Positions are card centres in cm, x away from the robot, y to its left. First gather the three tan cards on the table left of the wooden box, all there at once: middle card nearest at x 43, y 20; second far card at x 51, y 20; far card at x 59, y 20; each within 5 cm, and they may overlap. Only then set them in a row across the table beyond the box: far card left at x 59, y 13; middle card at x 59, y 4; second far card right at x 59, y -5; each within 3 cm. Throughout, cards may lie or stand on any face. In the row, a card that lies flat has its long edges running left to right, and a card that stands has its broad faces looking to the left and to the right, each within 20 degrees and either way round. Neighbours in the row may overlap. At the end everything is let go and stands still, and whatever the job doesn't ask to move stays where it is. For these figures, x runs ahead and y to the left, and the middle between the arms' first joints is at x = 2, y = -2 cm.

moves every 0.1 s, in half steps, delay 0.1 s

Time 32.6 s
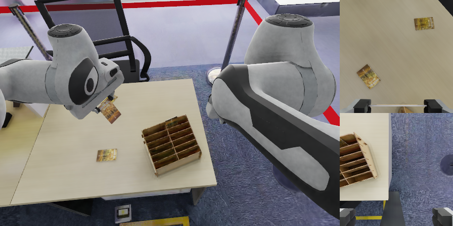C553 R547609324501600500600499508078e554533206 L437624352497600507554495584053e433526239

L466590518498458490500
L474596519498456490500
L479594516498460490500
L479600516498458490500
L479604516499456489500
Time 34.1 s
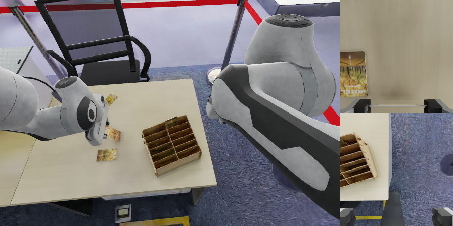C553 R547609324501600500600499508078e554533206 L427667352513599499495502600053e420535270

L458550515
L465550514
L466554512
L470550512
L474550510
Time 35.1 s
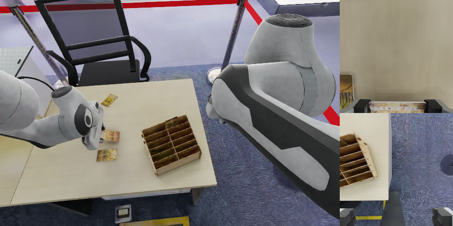C553 R547609324501600500600499508078e554533206 L419677353514599499492502600053e415540277

L483542510
L485536509503502505500
L486530509503502505500
L486526509503502505500
L487524510504502505500
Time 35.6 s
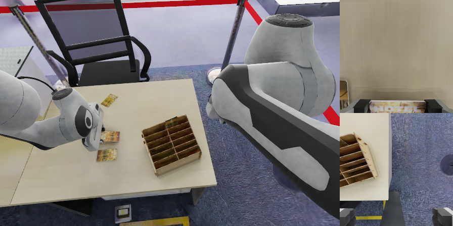C553 R547609324501600500600499508078e554533206 L419679353514599499492502600053e414541279

L486524509504502505515
L490522507502500504515
L494516505501500502509
L501508506
L504498505
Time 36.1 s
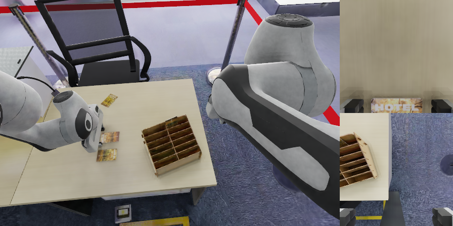C553 R547609324501600500600499508078e554533206 L417683354513599500493501600068e413543282

L504494503
L503494501
L501494497
L498494496
L498496496
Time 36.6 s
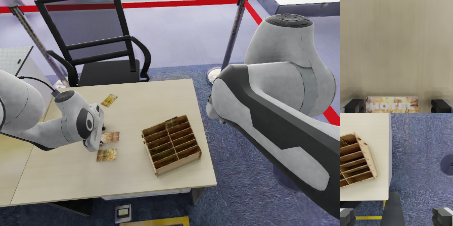C553 R547609324501600500600499508078e554533206 L417683354513599501493500600068e413543282

L498496496
L500494496
L500494496
L500496496
L500496496
L502498495
L501498493
L501498493
L502500495
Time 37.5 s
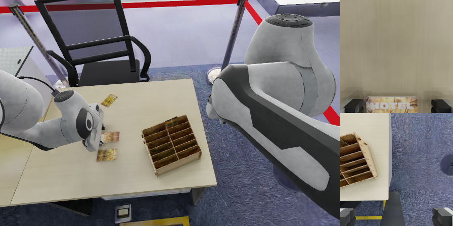C553 R547609324501600500600499508078e554533206 L417682354512599501493500600068e413543282

hold
hold
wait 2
R513500500 L513472499501504502500
R525500502 L523444498502508504500
R529500502 L525438497502508504500
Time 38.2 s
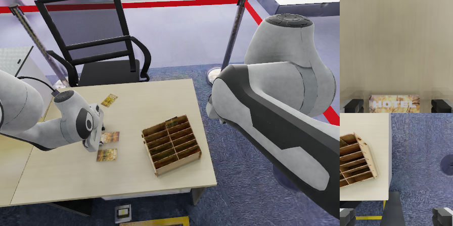C553 R548609324501600500600499507078e554533206 L418681354512599501493500600068e414542280

R537500503 L537426494502512504500
R537500503 L543422489502514504500
R539500504 L550420485501516506500
R532500503 L542434485500514504500
R532500503 L546436485501516506500
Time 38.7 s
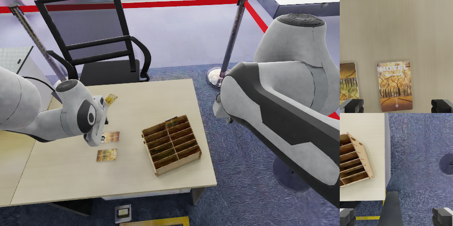C553 R553609324501600500600499506078e554533206 L426667354509600502502498600068e420535271

R533500504 L550436485503518505500
R536500505 L558432486503520505500
R531500505 L547444487502516504500
R525500506 L551446487503516505500
R516498506 L558448486503518505500
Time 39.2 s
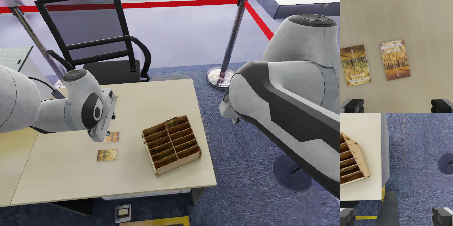C553 R557609324501600500600499506078e554533206 L435656352507600503512497599068e425531262

R511498506 L568448486502520508500
R510498507 L556456487501518506500
R510498507 L562460486503520507500
R510498507 L566462489503522507500
R507498506 L576464487503526507500
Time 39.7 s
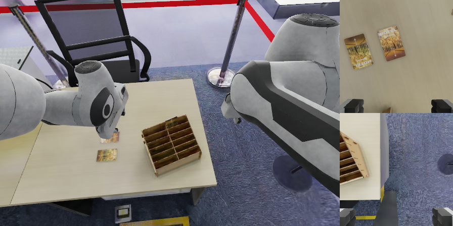C553 R558609324501600500600499507078e554533206 L449647350503600504526495597068e430528254

R505500506 L564470490503522507500
R503500505 L568474490503522507500
R500500504 L574476492503524507500
L583478492502528510500
L565482496502522508500
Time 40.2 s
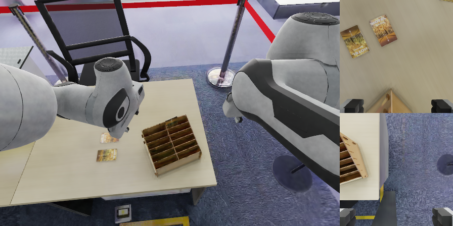C553 R559609325501600500600499508078e554532207 L463642347499600507541494591068e433527250

L571486500502524508500
L576488502503530507500
L580490502504532509500
L590492500504536509500
L596496502502538510500
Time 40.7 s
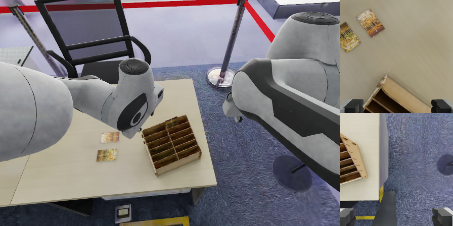C553 R559609325501600500600499508078e554532207 L475640345495599511556493583068e435527249

L586500504502534508500
L583504508502536510500
L576506511502538510500
L563506512502532508500
L557506513499530507500
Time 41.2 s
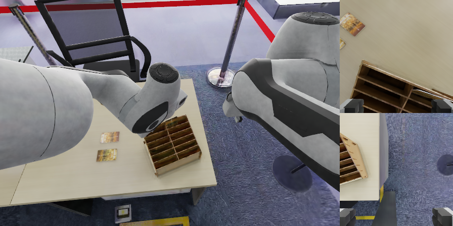C553 R559609325501600500600499508078e554532207 L489638343491598518574495567068e437528250

L550506512499530507500
L546506514499530507500
L542506514499528507500
L533506513498522505500
L528506513497520504500
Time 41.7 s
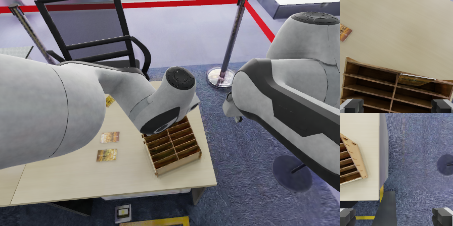C553 R559609325501600500600499508078e554532207 L496638342489597522584497555068e439528252

L528506513497518504500
L530506512497520504500
L533506513497520504500
L530506512497518504500
L524506513496512502500
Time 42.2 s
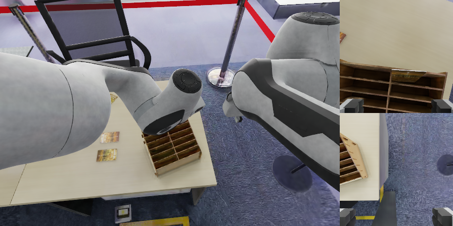C553 R559609325501600500600499508078e554532207 L499638342488596525588499547068e439529253

L518506514496510500500
L513506514494508501500
L513506514496506500500
L513506514496506500500
L512508512496504500500
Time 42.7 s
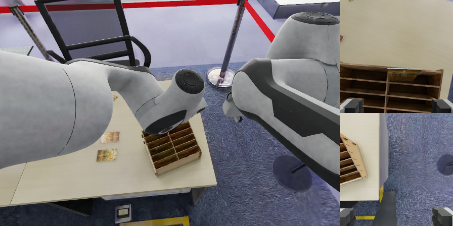C553 R559609325501600500600499508078e554532207 L500638342488596525590499544068e439529254

L509506509
L505504506
hold
hold
L497498499
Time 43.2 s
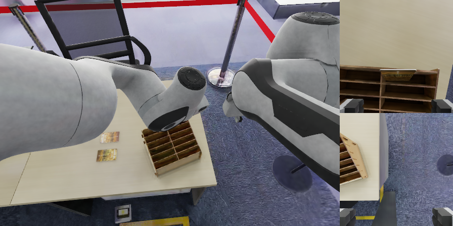C553 R559609325501600500600499508078e554532207 L502639344489597523590500543068e440530257

L495498498
L495498498
L495498498
L496498497
L496498497
L496498497
L496498497
L491508513
L485518529
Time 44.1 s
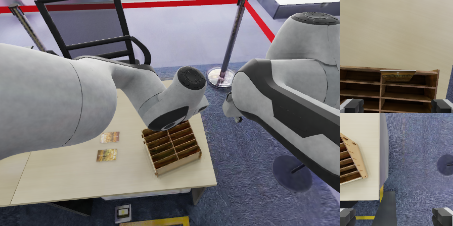C553 R559609325501600500600499508078e554532207 L502639344489597523590500543068e439530258

L482526537
L489526534
L499530531
L507532530
L508532527499500494500
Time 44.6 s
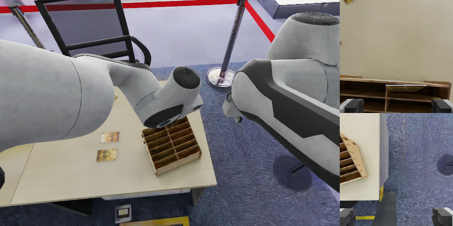C553 R559609325501600500600499508078e554532207 L497642348486596523590503543068e439531260

L510528526501498493500
L510528522501498493500
L511528519501498493500
L513530518501498493500
L514530516501498493500
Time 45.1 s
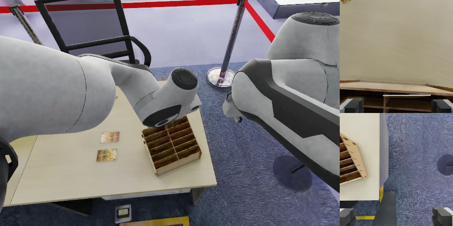C553 R559609325501600500600499508078e554532207 L497645350486596523591503542068e439532264

L514526516501496493500
L515520513501496493500
L515514513501498493500
L514514511502498495500
L514514511502498495500
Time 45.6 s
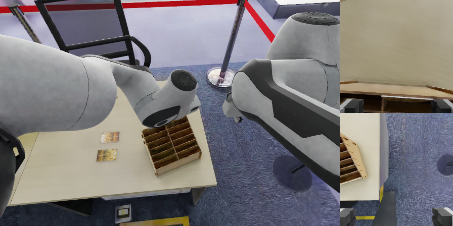C553 R559609325501600500600499508078e554532207 L497647351487596523591503542068e439533266

L514514511502498495500
L513512509
L509512505
L504510503
L503504501
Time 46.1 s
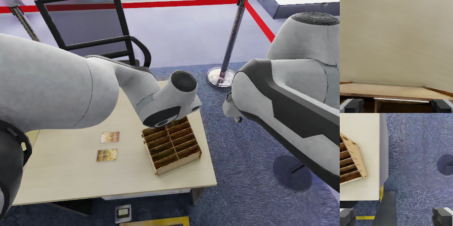C553 R559609325501600500600499508078e554532207 L498649352488597523590501543068e439534267

L503496501
L502494499
L501494497
L499494498
L497494499
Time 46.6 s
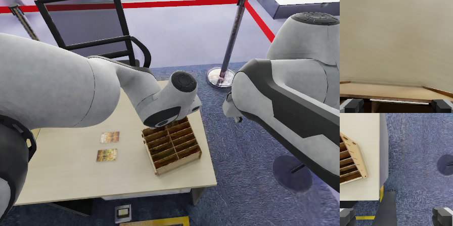C553 R559609325501600500600499508078e554532207 L499649352489597523590500543068e439534268

L497494499
L496494497
L496494497
L496494497
L498494501500506500500
L497494504500512500500
L497496504500512500500
L497498504500510500500
L496500502500508500495
L496500502500506500495
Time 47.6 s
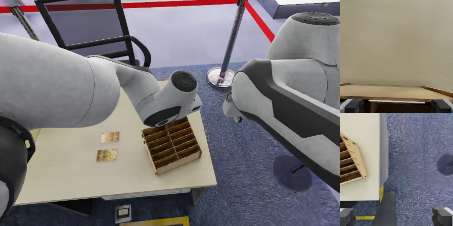C553 R559609325501600500600499508078e554532207 L499648353489596524592500540066e439534268

L496500502500506500495
L496500502497504499495
L496500502497504499495
L496500502499502498495
L497500499499500498495
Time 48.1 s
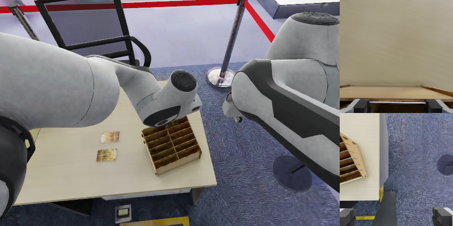C553 R559609325501600500600499508078e554532207 L499648353490596524593500538053e439534268

L499502498499500498495
L498502496497500499495
L500502496497500499508
L500502496
L500502496
